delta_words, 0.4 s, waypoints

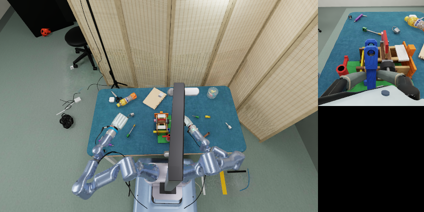R 120 1236 545, -87 49 -3, -3 1 100, 15, tips -6 77 131, -4 117 139, -12 86 85, -30 86 81, -49 91 78. L -277 1133 504, -5 94 32, 50 -26 83, 21, tips -8 72 134, -6 118 141, 5 86 85, 23 87 81, 41 93 78. Camera 1403, -1 87 49, 100 1 0

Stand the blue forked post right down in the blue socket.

R left 35 up 5 near 8 tipleft 10 close 15t500500500i500500500r500500500l500500500 L tipaway 0 open 6t500500500i500499500m500500500
